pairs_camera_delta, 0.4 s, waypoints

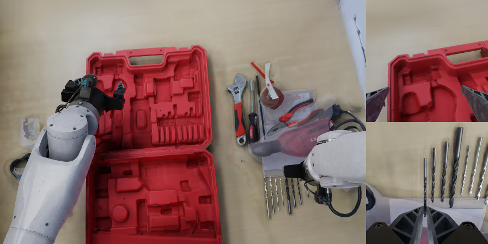R 287 121 1086, 0 21 98, -100 4 -1, 2. L -194 -93 1135, 12 -53 84, 99 14 -5, 82. Camera 1101, 0 -36 -93

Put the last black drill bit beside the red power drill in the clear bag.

R: position x=+2 y=+14 z=+28 rotation rx=-0.3 ry=+0.1 rz=+0.2 grip=+13 | L: position x=-2 y=+1 z=+1 rotation rx=+0.0 ry=-0.1 rz=-0.3 grip=+1
